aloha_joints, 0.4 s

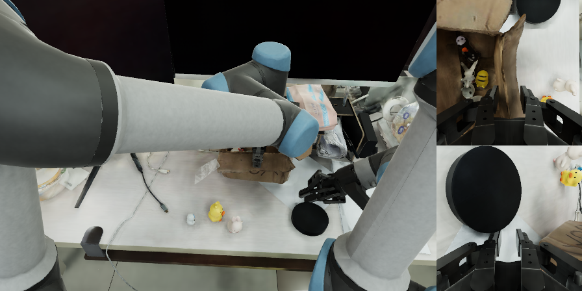R joints -217 -78 144 -134 -50 149, 391 -229 34, 16 69 -71, 17 69 71, 22. L joints -235 -74 102 -118 -90 50, 432 -81 157, 0 0 -100, -97 26 0, 29. Camera -109 49 720, 72 -3 -69, -4 -100 0
[-4.103, -1.286, 1.780, -2.061, -1.573, 0.875, 0.35, -3.786, -1.365, 2.517, -2.337, -0.865, 2.593, 0.26]

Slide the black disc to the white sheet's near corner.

[-4.116, -1.244, 1.799, -2.127, -1.566, 0.871, 0.00, -3.796, -1.447, 2.516, -2.251, -0.870, 2.585, 0.26]
